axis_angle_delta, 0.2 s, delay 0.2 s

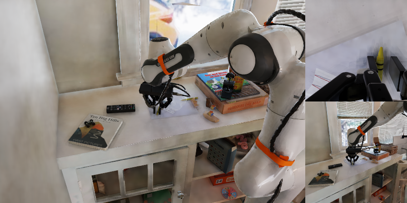R 564 -19 14, 1 1 -100, 76 65 2, 22. Camera -165 555 714, 66 -49 -57, -60 -80 0

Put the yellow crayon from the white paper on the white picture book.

position: 0.1 -0.1 -0.2; rotation: -0.87 0.06 -0.48 0.7; gripper: 0.0
